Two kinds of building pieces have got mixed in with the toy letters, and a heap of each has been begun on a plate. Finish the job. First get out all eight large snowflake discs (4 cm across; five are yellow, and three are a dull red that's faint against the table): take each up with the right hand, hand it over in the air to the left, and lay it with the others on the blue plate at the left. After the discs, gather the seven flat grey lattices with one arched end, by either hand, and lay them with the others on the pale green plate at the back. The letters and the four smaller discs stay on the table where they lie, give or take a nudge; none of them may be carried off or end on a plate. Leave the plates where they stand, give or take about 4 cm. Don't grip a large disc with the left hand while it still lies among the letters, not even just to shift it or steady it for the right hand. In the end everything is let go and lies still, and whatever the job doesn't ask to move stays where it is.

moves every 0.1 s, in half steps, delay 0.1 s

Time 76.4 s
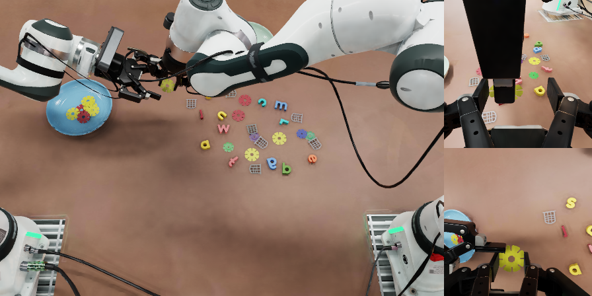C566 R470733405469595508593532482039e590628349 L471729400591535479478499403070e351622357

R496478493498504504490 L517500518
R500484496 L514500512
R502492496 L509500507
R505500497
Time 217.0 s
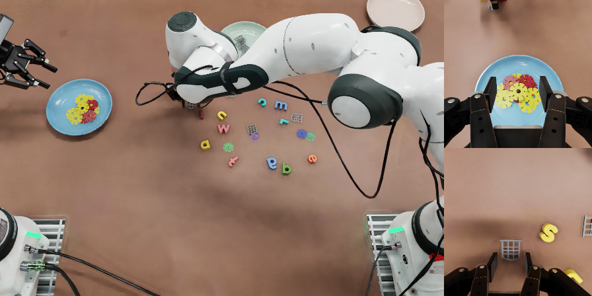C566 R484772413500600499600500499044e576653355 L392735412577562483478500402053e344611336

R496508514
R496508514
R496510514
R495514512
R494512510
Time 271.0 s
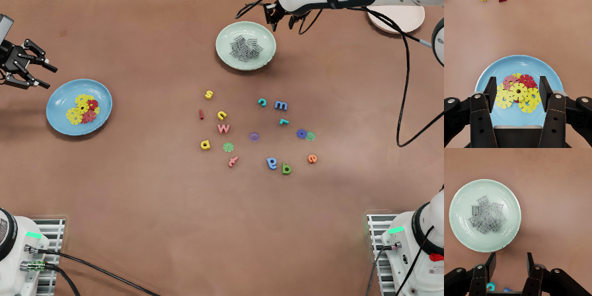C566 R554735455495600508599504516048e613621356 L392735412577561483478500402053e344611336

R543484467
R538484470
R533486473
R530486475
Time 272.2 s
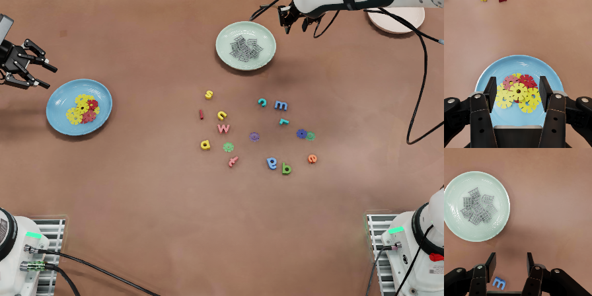C566 R562732450495600508599504516048e617615350 L392735412577561483478500402053e344611336

R510494489
R506494494
hold
hold
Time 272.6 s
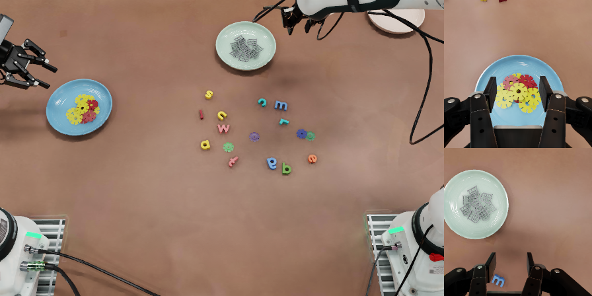C566 R563732449494599509599504516048e618614348 L392735412577561483478500402053e344611336

R498502504
R498504504
R498504504
R498504504
R498504504
R498504504
R498504504
R498504504
R498504504
R498504504
R498504504
R498504504
R496502505
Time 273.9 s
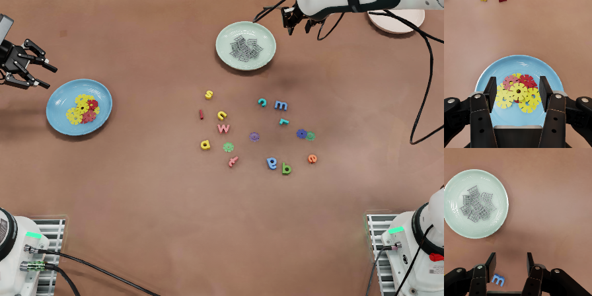C566 R564731448494599509599504516048e618613348 L392735412577561483478500402053e344611336

R496500505
R498498504
R498498504
hold
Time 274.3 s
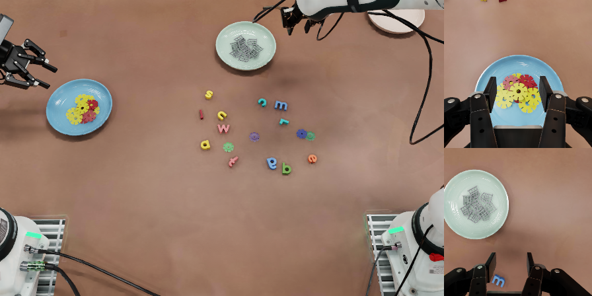C566 R563732449494599509599505516048e618614348 L392735412577561483478500402053e344611336

hold
hold
hold
hold
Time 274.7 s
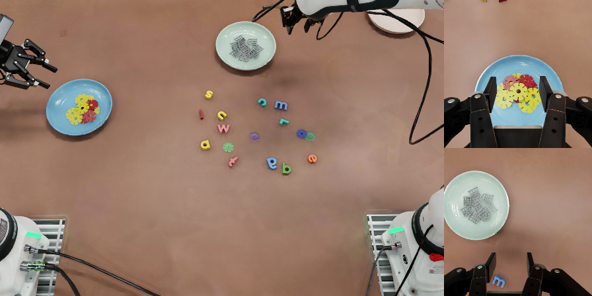C566 R563732449494599509599505516048e618614348 L392735412577561483478500402053e344611336

hold
hold
hold
hold
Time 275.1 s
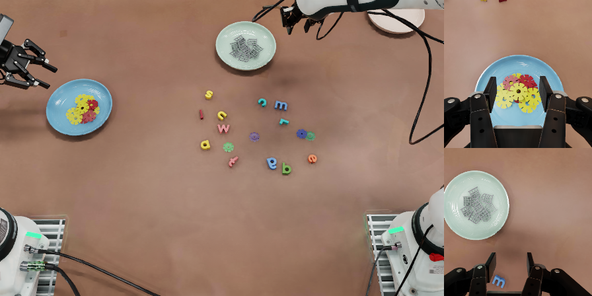C566 R563732449494599509599505516048e618614348 L392735412577561483478500402053e344611336

hold
hold
hold
hold
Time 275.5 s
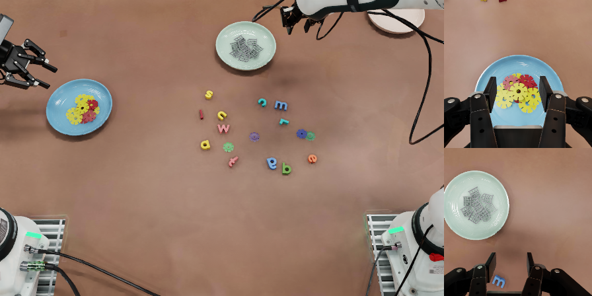C566 R563732449494599509599505516048e618614348 L392735412577561483478500402053e344611336

hold
hold
hold
hold
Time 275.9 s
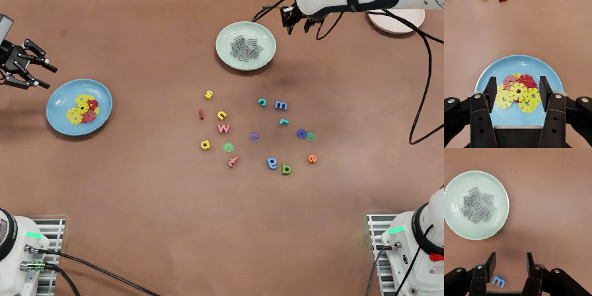C566 R563732449494599509599505516048e618614348 L392735412577561483478500402053e344611336

done
